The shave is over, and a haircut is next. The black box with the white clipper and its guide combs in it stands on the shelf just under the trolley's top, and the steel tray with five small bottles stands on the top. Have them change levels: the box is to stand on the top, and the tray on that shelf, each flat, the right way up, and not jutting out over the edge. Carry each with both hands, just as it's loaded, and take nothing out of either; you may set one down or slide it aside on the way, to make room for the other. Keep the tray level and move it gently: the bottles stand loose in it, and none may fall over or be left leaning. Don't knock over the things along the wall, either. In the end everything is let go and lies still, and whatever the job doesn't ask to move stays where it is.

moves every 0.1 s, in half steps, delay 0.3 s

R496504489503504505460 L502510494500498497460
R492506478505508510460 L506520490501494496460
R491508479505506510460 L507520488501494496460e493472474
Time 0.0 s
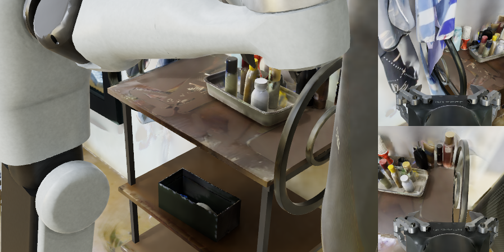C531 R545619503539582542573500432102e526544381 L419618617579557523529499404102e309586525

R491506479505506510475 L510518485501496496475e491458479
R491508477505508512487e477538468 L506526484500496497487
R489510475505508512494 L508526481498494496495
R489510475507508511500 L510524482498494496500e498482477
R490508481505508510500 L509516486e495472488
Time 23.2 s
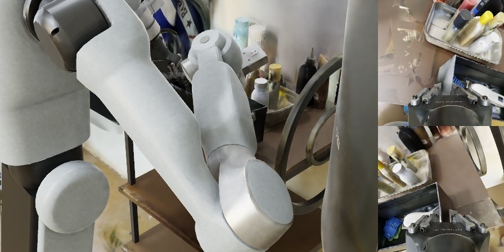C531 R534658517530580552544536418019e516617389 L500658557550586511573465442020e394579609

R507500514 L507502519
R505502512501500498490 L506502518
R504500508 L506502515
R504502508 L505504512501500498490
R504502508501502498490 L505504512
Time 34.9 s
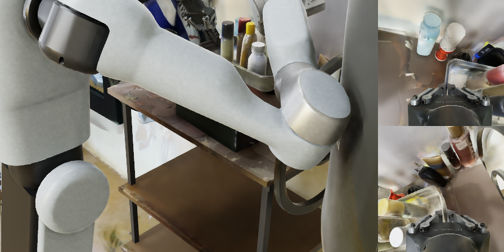C531 R559641548520583551538542417010e542600421 L521642596549586516569473433005e396580609

R505486504 L503490505
R503488503 L502492504
R502492501 L500494503
R502496501
hold
hold
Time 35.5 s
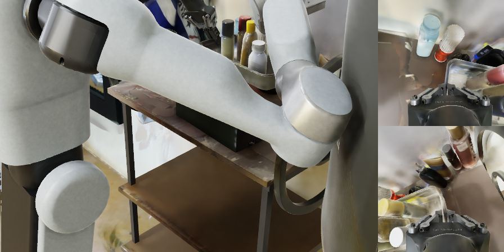C531 R559640549521583552538542417010e542599421 L521641597549585516569473433005e396580609

hold
R496498492 L496500492
R493500484 L491500482
R488502477 L487502476
R486504473499498502491 L484504473
R485504471e499484470 L483506470497500503495
R485506471e499482470 L482506472
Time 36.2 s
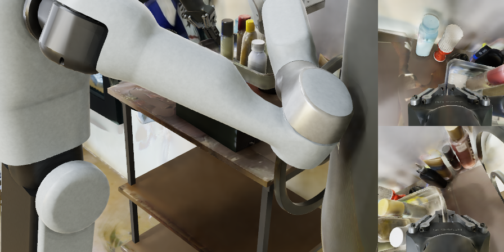C531 R558639547521582552538543418010e542598418 L520640595550585517569472433005e396580609

R488504477 L485506477
R488504477 L484506476
R485506474 L482506472
R485506471499498502491 L480506470
R486506470 L482506469499498502495
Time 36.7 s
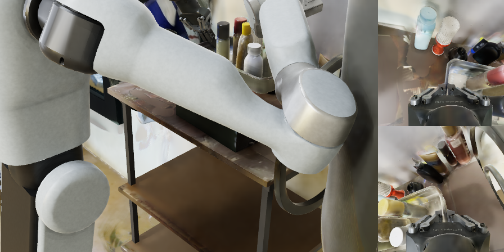C531 R555639541520583553538543418010e541596412 L517640589550585516569472434006e395580609

R486506470 L482506469
R485506471 L482508472
R485506471496498502491 L482508472
R488506477 L485506477
R490506478 L485506477
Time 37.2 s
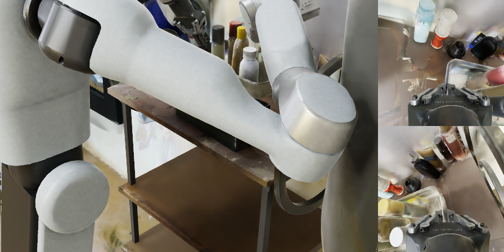C531 R552639535520583553539543419010e539594405 L514640582550585516570472435006e394580609

R487506476 L482506475500500503495
R485508471 L482506472e506490502
R486508470 L483506470e506488502
R486506470 L483504470
R486504470 L482504469500500503495
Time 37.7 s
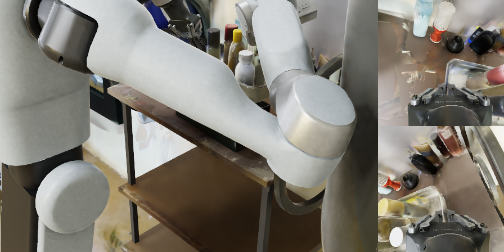C531 R549639529519583552539542418010e537592400 L510640577549586517571472435006e394580609

R488504471499498502491 L482504469
R491506477 L487504476
R491506477 L487506476
R488506474 L484506473499500502495e507486501
R486506470 L480506470e509482502
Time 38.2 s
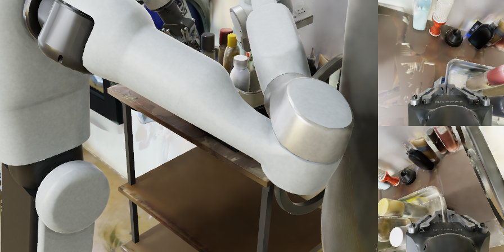C531 R546639524518583552540543419010e535590394 L507640571549586517571472436005e395579609

R485504471 L482504472
R488504471497500500491 L483504470499500504495
R488506471 L483504470
R488506471 L483504470
R488506471499498502491 L482504469
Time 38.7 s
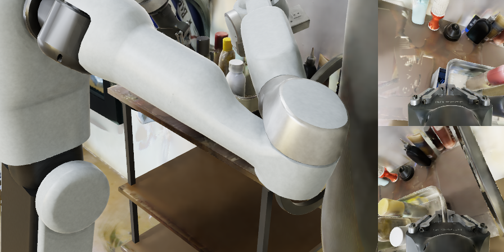C531 R543639517517583552540543419010e531587387 L503640564548586517572472436005e396577609

R486506470 L482504469e514480502
R486506470 L482506469e514476502
R486506470e482492477 L480506470500500503495
R486506470496500502491e482490477 L482506469
R488506477 L485504477
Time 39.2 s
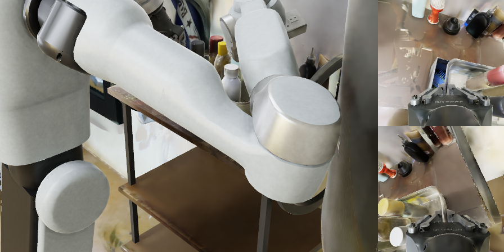C531 R540639511517583553541543419011e527583380 L500640558547586517572472437005e400575609

R490506478 L485504477e513480500
R488508474 L484504473e518476500
R485508469497498500490 L480504470
R485508469 L479506469499500502495
R485508469 L482506469
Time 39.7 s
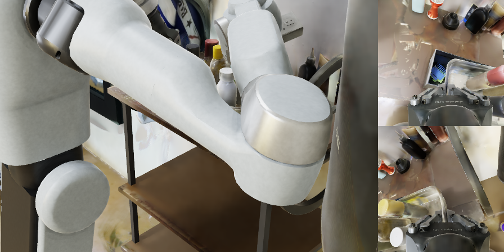C531 R538639506517584552541542419011e524580376 L497640553547587517573472438005e403572609

R485510469497498503490 L482506469e528476498
R485510469 L482506469e529468496
R488508474 L484504476
R488510474 L484506476
R484512473 L481506473500500503495
